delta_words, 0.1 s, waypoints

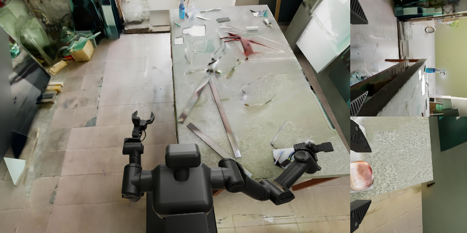R 906 1214 371, 69 72 -7, -8 -2 -100, 85. L -247 1213 771, 9 24 97, 100 2 -9, 108. Camera 1316, -1 86 51, 100 1 0

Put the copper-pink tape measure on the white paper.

R left 17 up 42 away 1 tipaway 1 ccw 1 tipright 1 open 1
